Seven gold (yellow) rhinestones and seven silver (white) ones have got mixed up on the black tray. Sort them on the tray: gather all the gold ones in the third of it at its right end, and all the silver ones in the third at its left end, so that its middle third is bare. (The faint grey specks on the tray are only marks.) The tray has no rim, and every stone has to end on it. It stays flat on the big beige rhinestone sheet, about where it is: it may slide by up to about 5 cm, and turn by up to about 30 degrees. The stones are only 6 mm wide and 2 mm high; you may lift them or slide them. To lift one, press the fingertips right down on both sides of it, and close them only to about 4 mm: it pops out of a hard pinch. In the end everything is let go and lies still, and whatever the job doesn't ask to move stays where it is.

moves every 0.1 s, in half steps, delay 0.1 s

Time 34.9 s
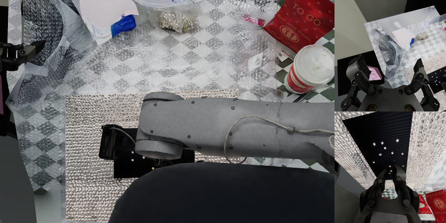C578 R499750281499600499510501600013e570651271 L429699332526557578594503466121e435696215

hold
hold
R500508498
R500514498
R502516498
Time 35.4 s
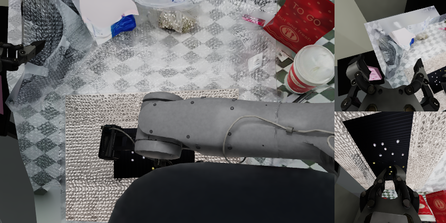C578 R499751281498600499510502600013e569652271 L429699332526557578594503466121e435696215

R502514498
R502508500502498498493
R502506500502498498493
R503506497
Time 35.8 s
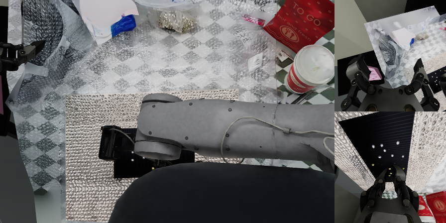C578 R499752281499600499509501600005e569652271 L429699332526557578594503466121e435696215

R503506497
R503506497
R503504497
R503492497
R503478497
R500480502
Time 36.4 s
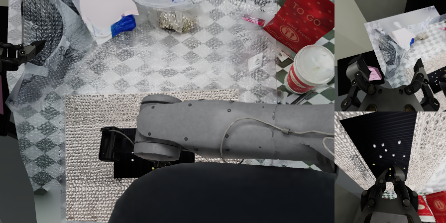C578 R499751280500600499509501600005e569652271 L429699332526557578594503466121e435696215

R499490504
hold
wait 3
R507498496
R515496493
